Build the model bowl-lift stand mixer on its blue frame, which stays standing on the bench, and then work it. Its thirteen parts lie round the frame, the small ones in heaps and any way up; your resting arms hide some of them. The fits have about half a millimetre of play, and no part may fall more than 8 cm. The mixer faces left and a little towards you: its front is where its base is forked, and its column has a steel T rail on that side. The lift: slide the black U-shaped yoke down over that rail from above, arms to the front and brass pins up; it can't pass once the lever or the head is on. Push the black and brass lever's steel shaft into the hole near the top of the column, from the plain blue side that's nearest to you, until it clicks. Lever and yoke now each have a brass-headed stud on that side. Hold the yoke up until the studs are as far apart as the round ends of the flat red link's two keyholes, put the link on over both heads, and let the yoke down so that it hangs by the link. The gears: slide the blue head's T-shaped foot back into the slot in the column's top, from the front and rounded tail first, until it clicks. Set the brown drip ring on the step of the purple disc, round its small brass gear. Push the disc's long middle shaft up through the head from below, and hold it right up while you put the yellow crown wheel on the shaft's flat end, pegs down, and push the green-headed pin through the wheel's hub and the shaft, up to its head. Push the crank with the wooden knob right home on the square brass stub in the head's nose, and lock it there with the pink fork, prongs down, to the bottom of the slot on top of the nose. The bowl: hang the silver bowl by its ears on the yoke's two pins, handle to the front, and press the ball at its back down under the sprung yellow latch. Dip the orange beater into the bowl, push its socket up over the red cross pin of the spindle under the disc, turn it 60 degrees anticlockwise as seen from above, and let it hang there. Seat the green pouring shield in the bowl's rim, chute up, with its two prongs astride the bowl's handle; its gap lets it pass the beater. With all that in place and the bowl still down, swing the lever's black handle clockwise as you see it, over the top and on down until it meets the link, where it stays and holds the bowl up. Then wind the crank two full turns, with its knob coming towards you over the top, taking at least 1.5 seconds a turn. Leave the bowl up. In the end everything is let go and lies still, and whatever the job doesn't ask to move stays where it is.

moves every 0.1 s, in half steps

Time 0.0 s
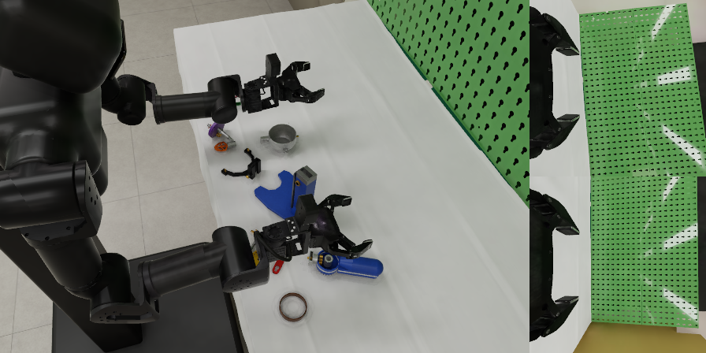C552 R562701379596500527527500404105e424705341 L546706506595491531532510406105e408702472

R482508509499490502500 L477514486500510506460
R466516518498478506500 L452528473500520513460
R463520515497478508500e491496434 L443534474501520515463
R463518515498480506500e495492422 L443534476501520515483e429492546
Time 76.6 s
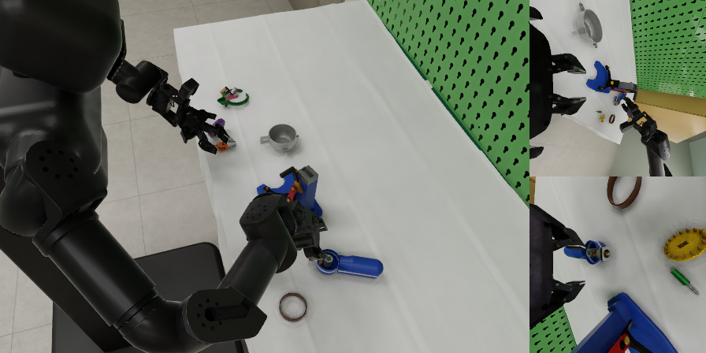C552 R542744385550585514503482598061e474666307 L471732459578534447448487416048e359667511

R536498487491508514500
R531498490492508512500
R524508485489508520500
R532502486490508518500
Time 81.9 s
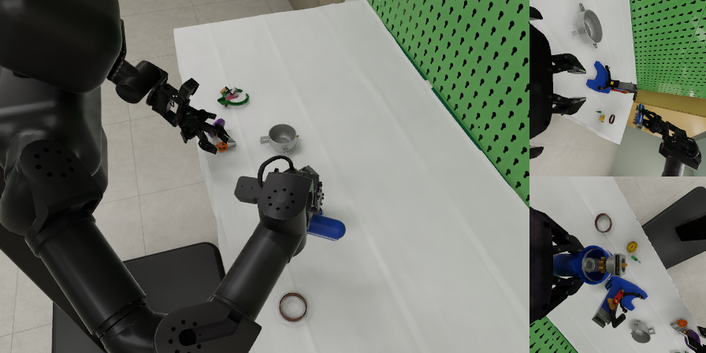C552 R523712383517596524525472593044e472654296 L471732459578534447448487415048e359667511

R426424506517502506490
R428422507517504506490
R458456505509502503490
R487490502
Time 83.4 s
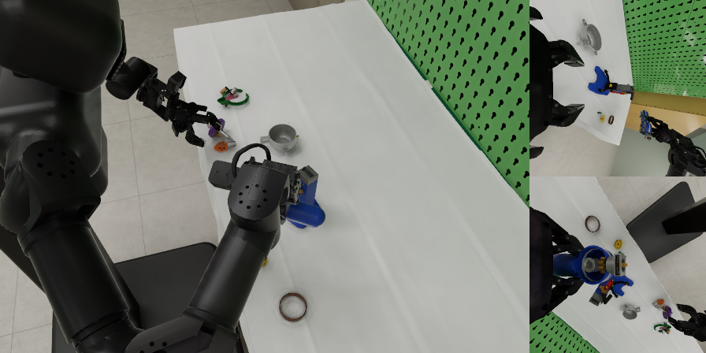C552 R512700384515593532528465589044e467650289 L464729465581531450449492414075e355660512

L452502528505498498500
L444490534506498489500
L447498531504498495500
L465490498504494495500
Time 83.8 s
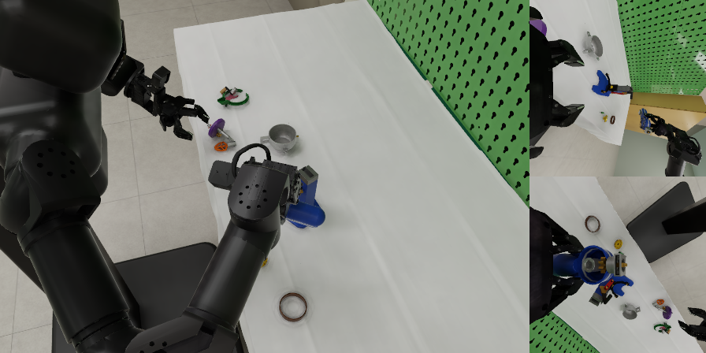C552 R512700384515593532528465589044e467650289 L456727470583527452451498413075e351655512

L478472471508494488500
L496464450505496487500
L511466443503496491500
L518466436503496491500
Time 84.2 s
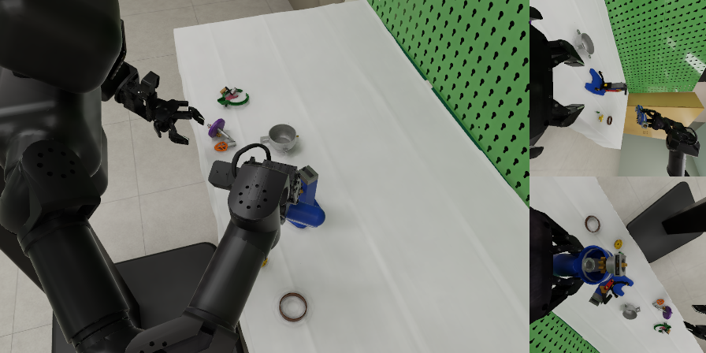C552 R512700384515593532528465589044e467650289 L455721460587523456454507412075e347655509

L512474458501498492500
L514476458501498492500
L518472447505496491500
L520462435504496489500
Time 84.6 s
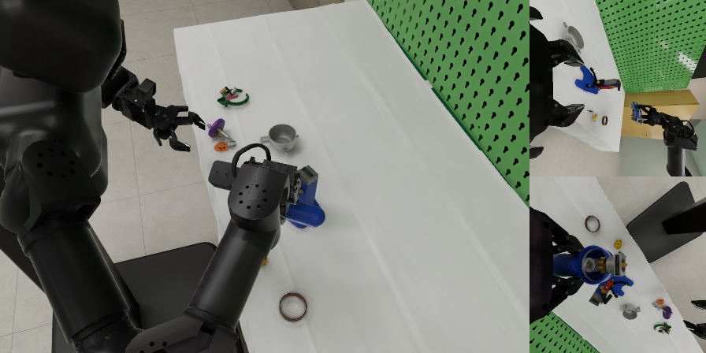C552 R512700384515593532528465589044e467650289 L458716450589519458456512411075e346659506

L515472456501498492500
L517472457501498492500
L518470447504496489500
L521462438502496488500
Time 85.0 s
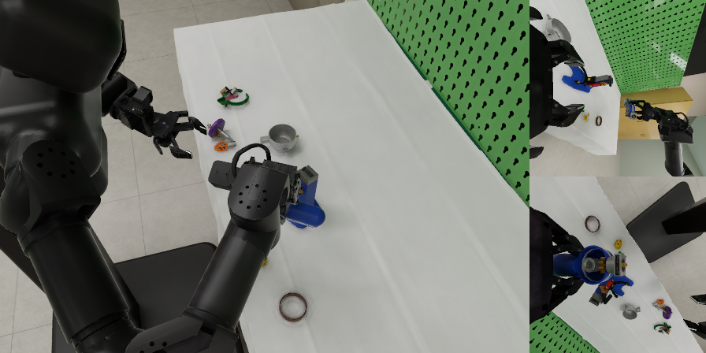C552 R512700384515593532528465589044e467650289 L460711441590515460458517411075e345664502

L517474457501498492500
L517470457501498492500
L521470446505496491500
L522462436504496489500
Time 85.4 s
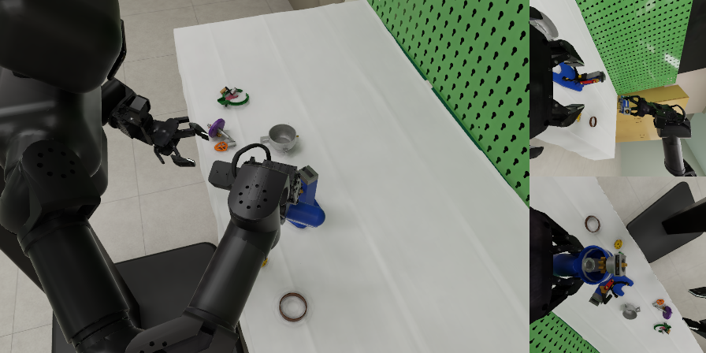C552 R512700384515593532528465589044e467650289 L464705429592511463461523411075e344672495

L517472457501498492500
L523476459498498493500
L529476447503496491500
L533470435501496490500
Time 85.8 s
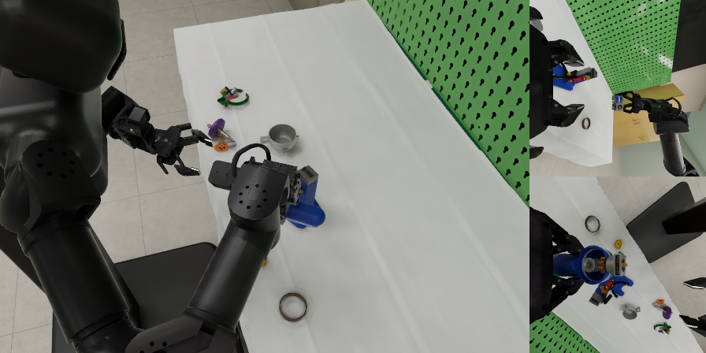C552 R512700384515593532528465589044e467650289 L468701419593506465464527411075e346681487

L523478457498498493500
L529482459500500494500
L538488450504498493500
L544484441501498492500
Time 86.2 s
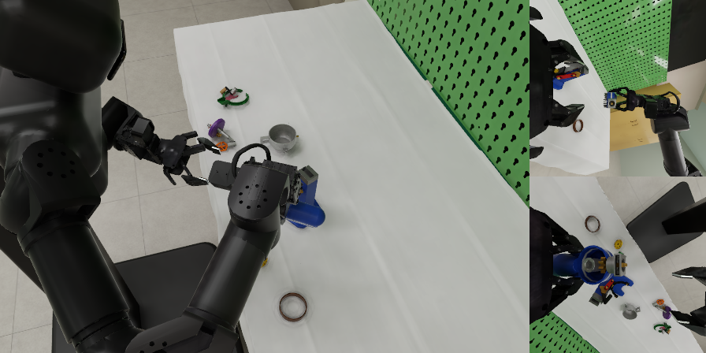C552 R512700384515593532528465589044e467650289 L474698411594503466467530411075e350689479

L529488459
L533492460501500496500
L543494449504498495500
L547490442500498494500
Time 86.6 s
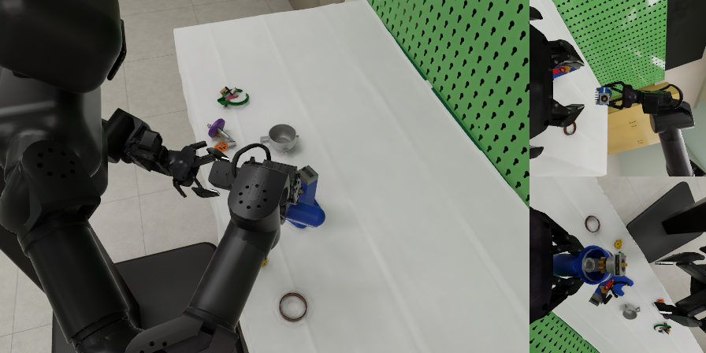C552 R512700384515593532528465589044e467650289 L482696401595500468469533411075e357697468

L533492459
L529494465501500496500
L526496467
L526494469501500496500
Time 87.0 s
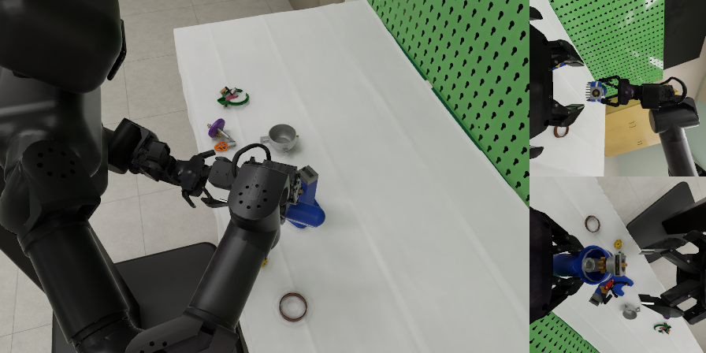C552 R512700384515593532528465589044e467650289 L487695394595498468471534411075e364701462

L521494476
L517498481
L512498483501500498500e532510507
L512498485e534510512
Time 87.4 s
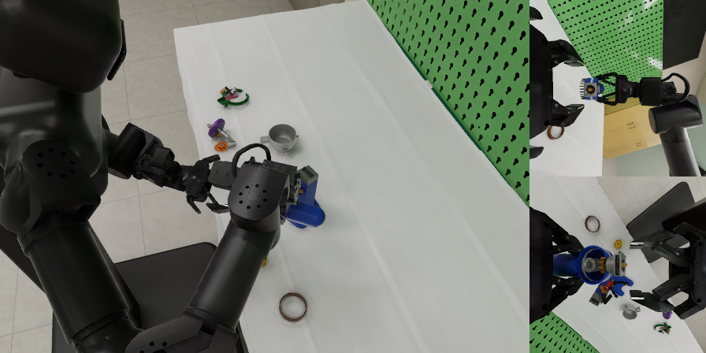C552 R512700384515593532528465589044e467650289 L490695391595497469472534410075e368703460

L512498485
L511498487503500497500
L511498487
L508500490
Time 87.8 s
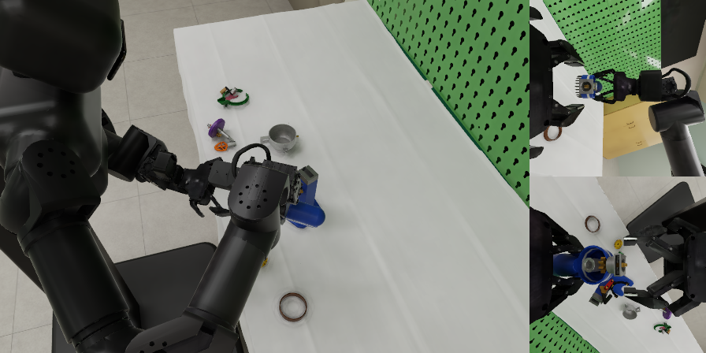C552 R512700384515593532528465589044e467650289 L492694388595496468472536411075e372704459

L504500495e520504511
Le516502514
L501498498
hold
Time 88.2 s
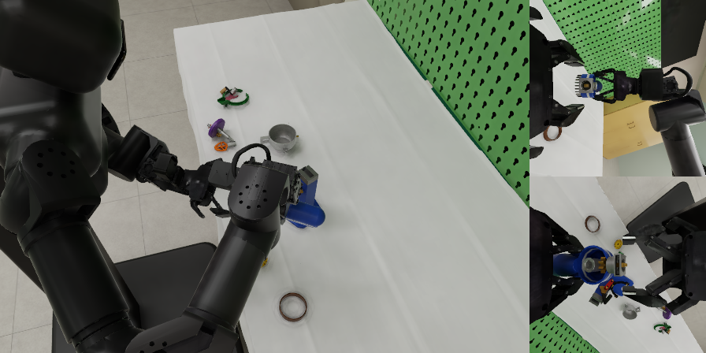C552 R512700384515593532528465589044e467650289 L492694388595496468472536411075e374705460

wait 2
L522498493
L539498486
L542498487499498502500
L525500494
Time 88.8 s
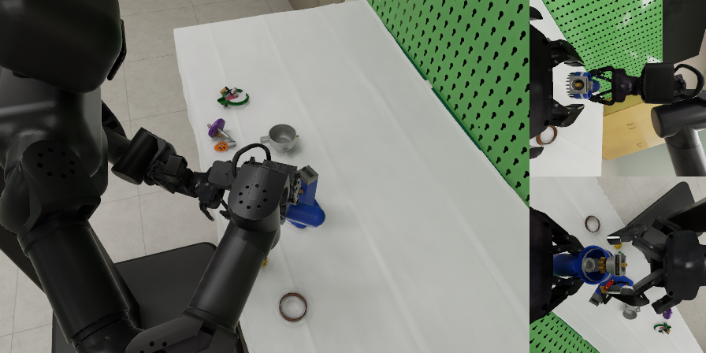C552 R512700384515593532528465589044e467650289 L498694386595496469472535411075e379706457

L521500494e538504513
L521502494e544504519
L521496494
L517500493
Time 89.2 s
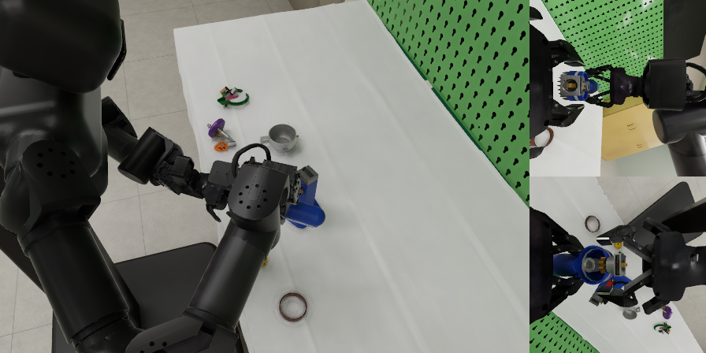C552 R512700384515593532528465589044e467650289 L502694385595496469472535411075e385706459

L513502494
L512502496e530500512
L514502496e534500518
L516500497
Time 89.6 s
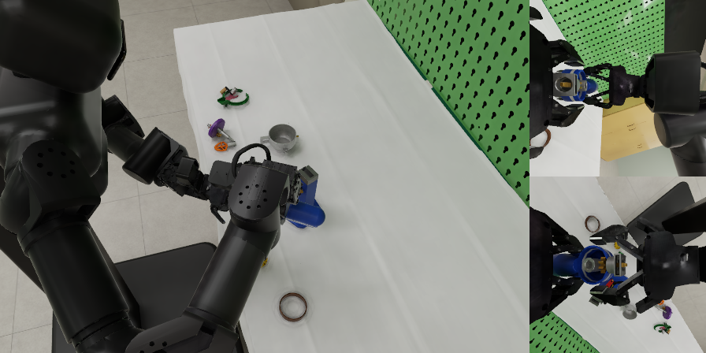C552 R512700384515593532528465589044e467650289 L505694384595496469472535410075e390707460

L511502498
L505502498502500501474
L503502499502500501474e510500508
L500500500500500500482e508500507
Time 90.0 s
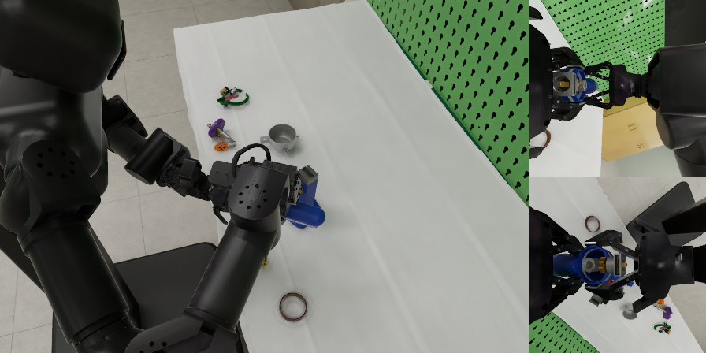C552 R512700384515593532528465589044e467650289 L506694383595497469472535411062e391707460

L500500500501500498489
L500500500500500500489
L500500500500500500488
hold
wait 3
